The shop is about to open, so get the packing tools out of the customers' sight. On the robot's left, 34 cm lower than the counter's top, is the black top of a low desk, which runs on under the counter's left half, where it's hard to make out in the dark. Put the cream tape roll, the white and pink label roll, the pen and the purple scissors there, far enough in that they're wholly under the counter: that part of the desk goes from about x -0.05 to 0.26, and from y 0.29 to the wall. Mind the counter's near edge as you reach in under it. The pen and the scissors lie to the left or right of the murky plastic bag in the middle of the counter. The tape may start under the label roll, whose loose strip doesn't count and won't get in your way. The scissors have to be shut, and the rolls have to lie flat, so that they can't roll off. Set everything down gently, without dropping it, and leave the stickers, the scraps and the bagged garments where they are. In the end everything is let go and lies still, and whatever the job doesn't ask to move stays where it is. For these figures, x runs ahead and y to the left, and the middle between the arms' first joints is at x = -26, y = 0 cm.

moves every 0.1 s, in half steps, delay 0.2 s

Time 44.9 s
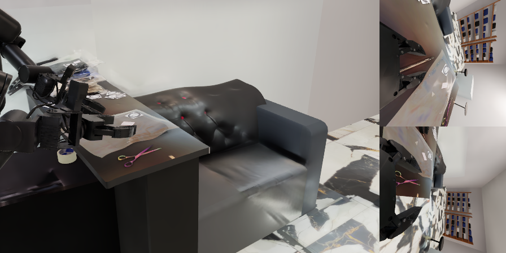C524 R455613507566526570573499431103e342634447 L409647610587550498498500400044e288577654

L496508499499500502486
L494508501501500503481
L493508500501500503486
L493508500501500503479
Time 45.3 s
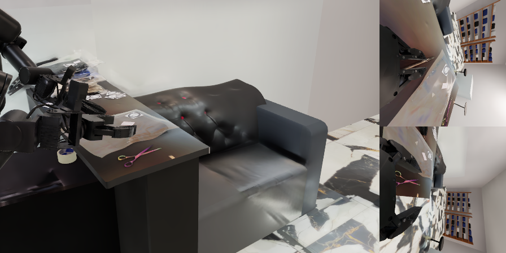C524 R455613507566526570573499431103e342634447 L409648610587549498498500400023e289577654

L494508498499500502485
L494508498499500502492
L494508498499500502494
L496508499501500503494
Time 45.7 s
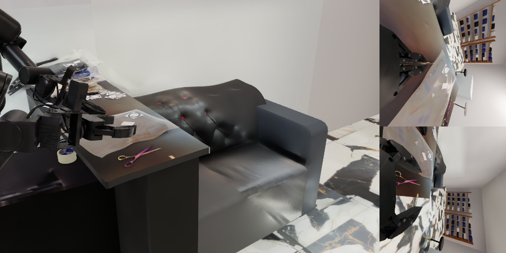C524 R455613507566526570573499431103e342634447 L409648611587549498498500400007e289577654

L496506499501500503494
L496494499
L496482499
L499472502
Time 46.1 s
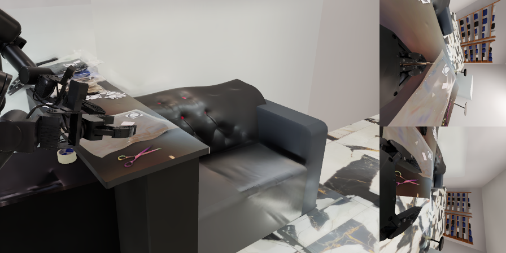C524 R455613507566526570573499431103e342634447 L409648610587549498498500400007e288577654

L507460504
L511452505
L511458505502498494494
L510472507
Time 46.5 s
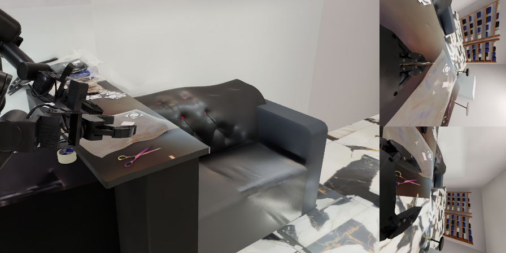C524 R455613507566526570573499431103e342634447 L407644610585552498498500400007e285576653

L508484505
L507486504
L507486504
L507486504
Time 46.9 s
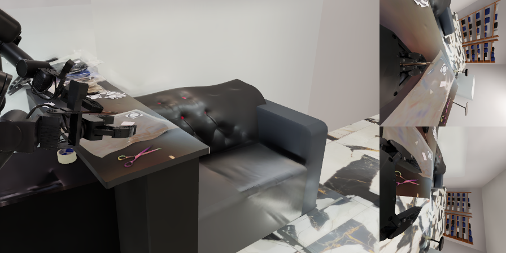C524 R455613507566526570573499431103e342634447 L407643610586551498498500400007e284576652

L508486505
L507490504
L503494502
hold
hold
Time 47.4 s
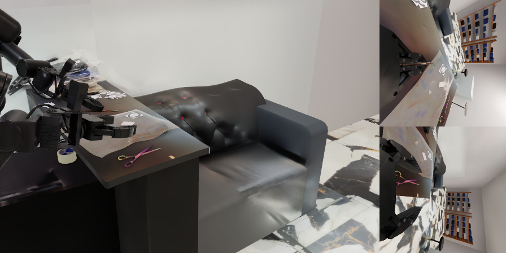C524 R455613507566526570573499431103e342634447 L408641610586550499498500400007e284576652

hold
L501498503e494500498
L496496509497500498494e481504492
L488500518493498496494e464506486
L480498535491494492494e445508478
L469498544490494489494e430510469
